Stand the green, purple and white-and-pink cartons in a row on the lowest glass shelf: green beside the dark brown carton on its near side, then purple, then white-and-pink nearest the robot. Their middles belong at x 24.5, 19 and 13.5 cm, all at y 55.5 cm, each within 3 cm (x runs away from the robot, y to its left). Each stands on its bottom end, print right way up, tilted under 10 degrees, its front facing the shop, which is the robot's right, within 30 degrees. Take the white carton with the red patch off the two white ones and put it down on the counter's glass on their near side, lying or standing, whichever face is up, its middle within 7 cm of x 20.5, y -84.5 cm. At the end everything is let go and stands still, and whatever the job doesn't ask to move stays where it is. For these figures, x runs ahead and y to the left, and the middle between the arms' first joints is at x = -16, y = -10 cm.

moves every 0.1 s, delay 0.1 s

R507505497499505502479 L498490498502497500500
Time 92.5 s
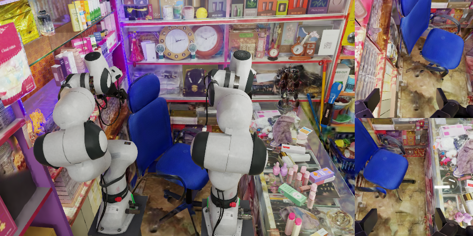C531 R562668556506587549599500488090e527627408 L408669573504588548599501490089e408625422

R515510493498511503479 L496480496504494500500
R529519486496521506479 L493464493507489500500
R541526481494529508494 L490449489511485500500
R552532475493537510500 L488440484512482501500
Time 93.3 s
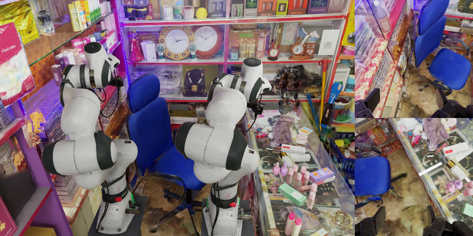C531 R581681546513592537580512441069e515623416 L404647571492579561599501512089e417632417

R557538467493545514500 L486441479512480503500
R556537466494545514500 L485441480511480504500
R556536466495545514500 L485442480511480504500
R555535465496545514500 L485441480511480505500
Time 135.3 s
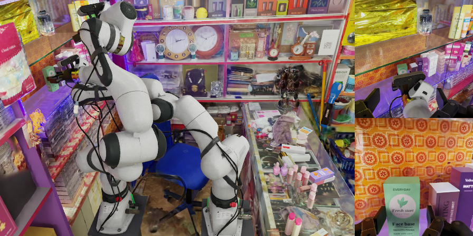C531 R326633593410515540540500592066e480642512 L390578554430540559564500576089e455634429

R597502465495503488518
R613514472493507485518
R624524479492511482505
R629535491490516481500
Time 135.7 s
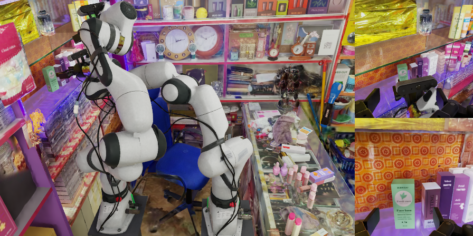C531 R345626587411519540541500591084e498621508 L390578554430540559564500576089e455634429

R629542500489519481500
R627546507487521482500
R625544511486522483500
R623542515485522485500
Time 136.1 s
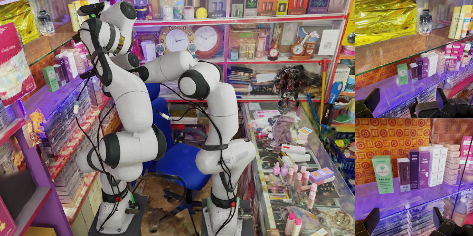C531 R376632589421535551554500584084e516605492 L390578554430540559564500576089e455634429

R621540517485523486500
R621538520484524487500
R620536521484525489500
R619536519484525490500
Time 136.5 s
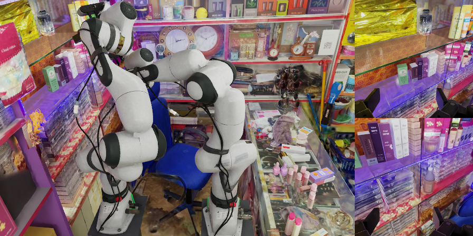C531 R405641597437551558569501573084e524600478 L390578554430540559564500576089e455634429

R618535516485525491500
R617536511485525491500
R617535508485525492500
R617536503485525492500
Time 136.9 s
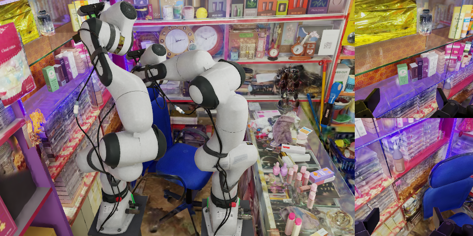C531 R434649605454564562582504557084e527599468 L390578554430540559564500576089e455634429

R617536499486525493500
R617536494486524494500
R616537490486524494500
R616537486486524495500
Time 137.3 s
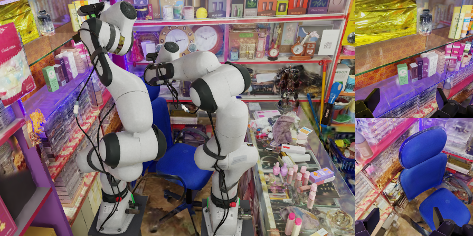C531 R463659609471575560592504539084e529599462 L390578554430540559564500576089e455634429

R614537483486525496500
R612537480486524496500
R611537477486524497500
R609537474486524498500
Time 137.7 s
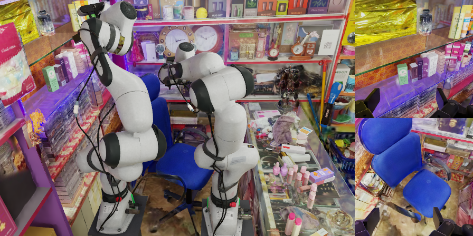C531 R493669609486583554598504520084e529599459 L390578554430540559564500576089e455634429

R608537471487524499500
R606537468487523499500
R604538466487523500500
R602537464487523500500
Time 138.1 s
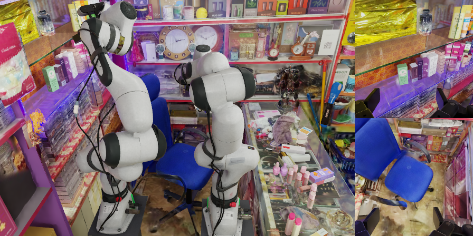C531 R523679606497589545600504500084e530599459 L390578554430540559564500576089e455634429

R599537463487522501500
R597538463487522502500
R595539464487522503500
R594540464487522504500
